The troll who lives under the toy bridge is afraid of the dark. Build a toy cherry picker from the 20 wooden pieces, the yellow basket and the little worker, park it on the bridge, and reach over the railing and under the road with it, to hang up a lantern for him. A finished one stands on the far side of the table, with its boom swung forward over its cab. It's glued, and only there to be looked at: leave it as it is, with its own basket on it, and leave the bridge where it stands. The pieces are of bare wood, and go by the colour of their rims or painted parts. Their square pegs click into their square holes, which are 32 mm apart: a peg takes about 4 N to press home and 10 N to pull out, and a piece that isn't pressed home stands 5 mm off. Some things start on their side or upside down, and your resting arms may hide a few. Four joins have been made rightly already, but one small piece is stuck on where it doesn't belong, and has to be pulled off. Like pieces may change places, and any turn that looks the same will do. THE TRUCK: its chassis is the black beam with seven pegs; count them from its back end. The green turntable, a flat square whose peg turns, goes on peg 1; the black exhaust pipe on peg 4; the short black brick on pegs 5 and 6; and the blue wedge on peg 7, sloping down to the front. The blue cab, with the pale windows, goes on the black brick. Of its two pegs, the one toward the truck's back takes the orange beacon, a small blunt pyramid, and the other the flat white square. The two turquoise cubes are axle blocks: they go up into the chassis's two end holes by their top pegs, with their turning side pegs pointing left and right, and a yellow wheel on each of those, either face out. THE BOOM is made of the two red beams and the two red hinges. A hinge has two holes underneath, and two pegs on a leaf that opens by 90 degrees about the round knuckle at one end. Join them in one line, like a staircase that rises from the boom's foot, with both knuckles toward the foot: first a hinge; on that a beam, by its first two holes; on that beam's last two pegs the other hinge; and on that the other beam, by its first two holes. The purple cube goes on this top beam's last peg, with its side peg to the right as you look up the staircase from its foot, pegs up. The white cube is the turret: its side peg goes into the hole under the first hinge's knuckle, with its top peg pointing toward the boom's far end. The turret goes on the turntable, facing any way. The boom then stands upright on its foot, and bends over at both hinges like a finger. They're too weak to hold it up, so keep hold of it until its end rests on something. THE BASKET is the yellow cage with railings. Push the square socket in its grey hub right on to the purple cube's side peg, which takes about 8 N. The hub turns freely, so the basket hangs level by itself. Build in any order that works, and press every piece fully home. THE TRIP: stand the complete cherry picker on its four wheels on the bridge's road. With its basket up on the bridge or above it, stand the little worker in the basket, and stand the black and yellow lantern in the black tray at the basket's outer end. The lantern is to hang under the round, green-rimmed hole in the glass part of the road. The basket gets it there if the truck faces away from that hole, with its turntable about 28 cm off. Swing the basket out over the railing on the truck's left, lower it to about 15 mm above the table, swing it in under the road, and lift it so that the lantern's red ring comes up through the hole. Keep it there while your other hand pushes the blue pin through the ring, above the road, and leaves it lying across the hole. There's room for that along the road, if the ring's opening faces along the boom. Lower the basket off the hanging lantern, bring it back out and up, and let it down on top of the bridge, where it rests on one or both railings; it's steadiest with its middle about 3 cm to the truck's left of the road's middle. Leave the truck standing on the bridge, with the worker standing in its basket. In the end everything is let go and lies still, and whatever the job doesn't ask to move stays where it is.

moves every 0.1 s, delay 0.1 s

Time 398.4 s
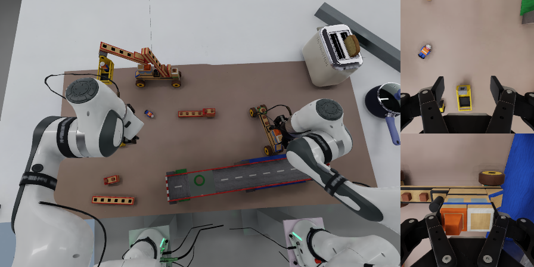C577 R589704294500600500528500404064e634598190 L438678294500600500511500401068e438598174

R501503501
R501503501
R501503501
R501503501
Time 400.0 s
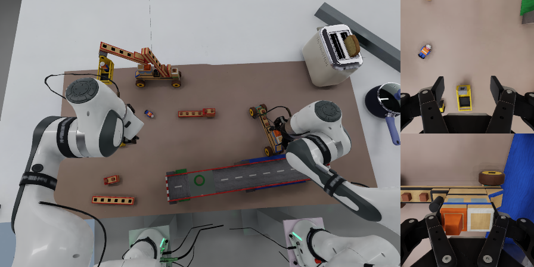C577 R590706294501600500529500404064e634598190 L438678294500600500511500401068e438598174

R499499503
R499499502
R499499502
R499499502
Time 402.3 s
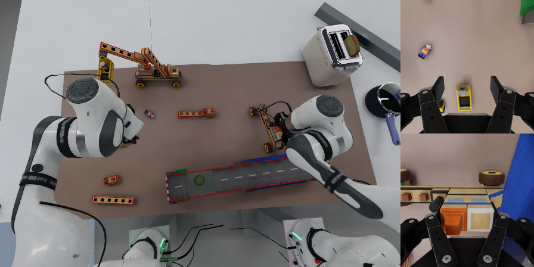C577 R588702298501600502529501404064e633598191 L438678294500600500511500401068e438598174

R495501505
R496501504
R497502502
R498501499
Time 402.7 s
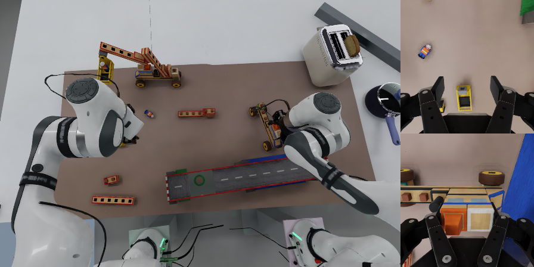C577 R588702300501600502529501404064e632599193 L438678294500600500511500401068e438598174

R498500498
R499499498
R499499497
R499499497
R499499497
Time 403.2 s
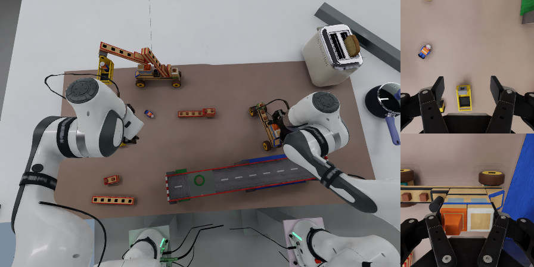C577 R587703300501600501529501404064e632599194 L438678294500600500511500401068e438598174

R499499498
hold
hold
hold
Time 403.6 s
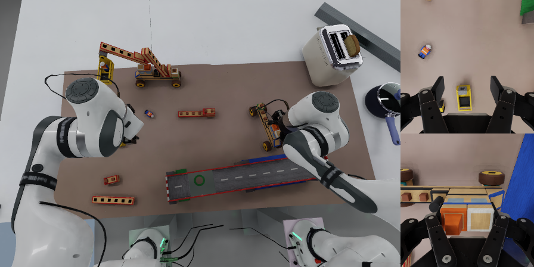C577 R587703299501600500529500404064e632599194 L438678294500600500511500401068e438598174

hold
R499501499
hold
R498502499
R499502499
R499503500
R499503500
R499503500
R499504500
R499504500
R499503500
R499503500
R499503500
R499503500
R499503500
R499503500
R500502499
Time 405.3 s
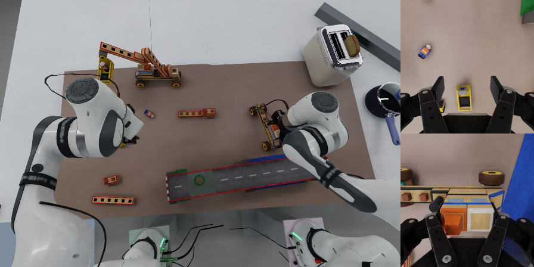C577 R587703300501600501529500404064e632599194 L438678294500600500511500401068e438598174

R500502498
R500502498
R500502498
R500502498
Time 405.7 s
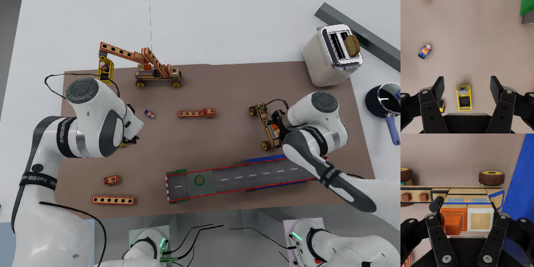C577 R587703300501600501529500404064e631599194 L438678294500600500511500401068e438598174

R500502498
R500502498
R501502498
R501502498
R500501498
R500501498
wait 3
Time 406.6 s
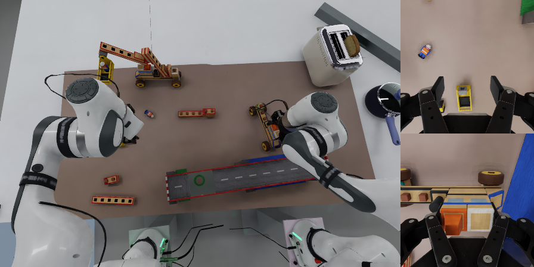C577 R587704299501600500528500404064e631599194 L438678294500600500511500401068e438598174

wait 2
R501499500
hold
R502499501
R502499501
R503499501
R504499502
R504499502
R505499502
R505499502
R506499502
R506499503
R507499503
R507499503
R507499503
R506499503
R506499503
R506499503
R505499502
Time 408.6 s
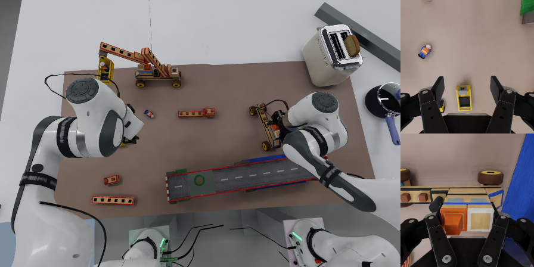C577 R587704299501600500529500404064e632599194 L438678294500600500511500401068e438598174

R504499502
R503499501
hold
R499498501
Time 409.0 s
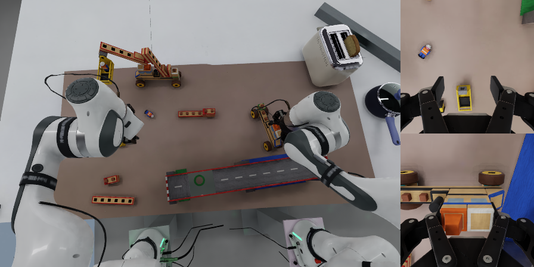C577 R589704300501600500528500404064e632599194 L438678294500600500511500401068e438598174

R498497501
R498497501
R498497501
R498497501
R498497501
R498497501
R498497501
R498497501
R498497501
R499498502
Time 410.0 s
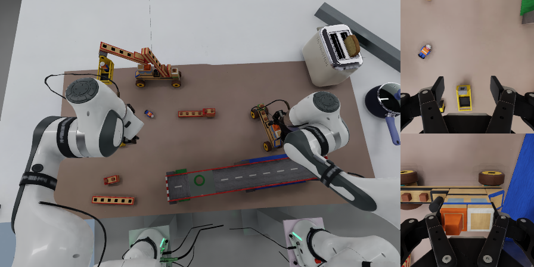C577 R589704300501600500529500404064e632599194 L438678294500600500511500401068e438598174

R500498502
R501499501
hold
hold
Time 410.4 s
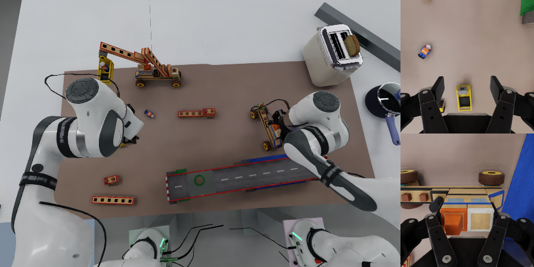C577 R588704300501600500529500404064e632599194 L438678294500600500511500401068e438598174

hold
R500498500
R500497500
R501495498
R502495496
R505496492499499500490
R507496487499498500490
R509496484500497500490
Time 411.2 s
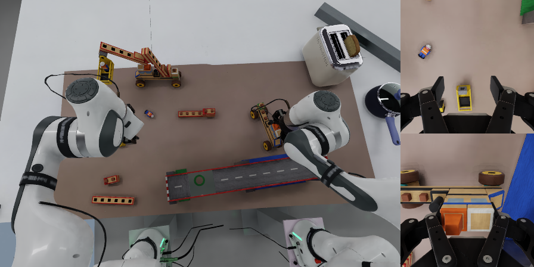C577 R588703300501600500529500404064e632599194 L438678294500600500511500401068e438598174

R510497482500496500490
R510498481500496500490
R509499483
R509500483
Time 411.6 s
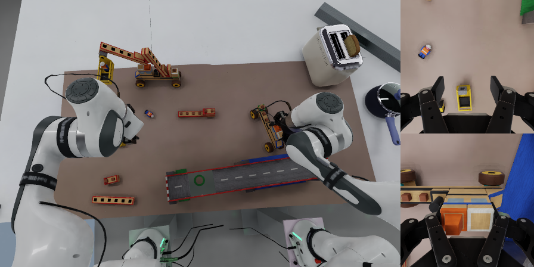C577 R590702298501600500531500405064e633599192 L438678294500600500511500401068e438598174

R510500484500497500490
R509500485
R508501487
R507502489
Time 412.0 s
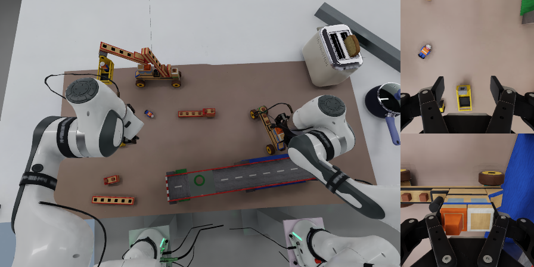C577 R591702295501600499533499406064e634598190 L438678294500600500511500401068e438598174

R506502490
R505502492
R505501493
R504500494
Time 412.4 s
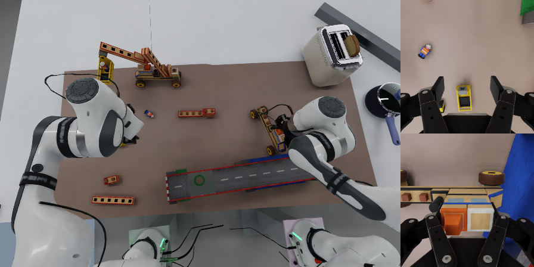C577 R591703294501600499533499406064e634598190 L438678294500600500511500401068e438598174

R504500494
R504500494
R504500494
R503500496
R502500498
hold
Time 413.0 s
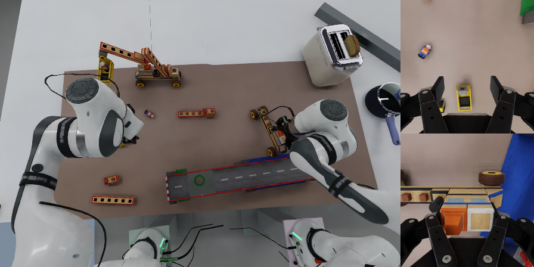C577 R592703293501600499534499406064e635598188 L438678294500600500511500401068e438598174

R501500502
R500500503
R500501503
R500501503
R499501502
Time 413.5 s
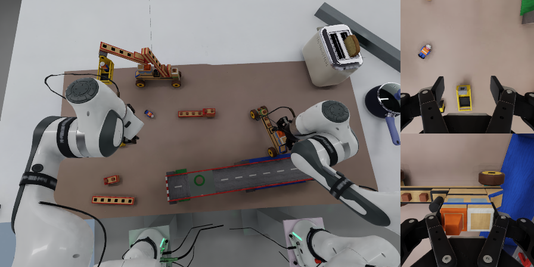C577 R593703292501600500534500406064e636598187 L438678294500600500511500401068e438598174

R499501502
R499501502
R498501502
R498501502
R498501502
R499501502
R499501502
R499501502
R499501502
R499500502
R499500502
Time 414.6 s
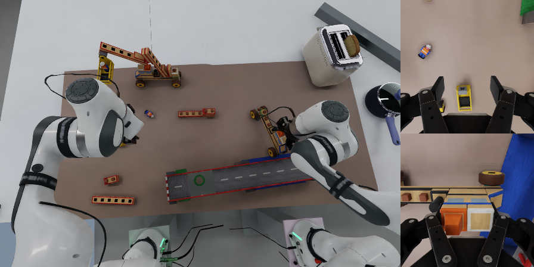C577 R593703292501600500534500406064e635598187 L438678294500600500511500401068e438598174

hold
hold
hold
hold
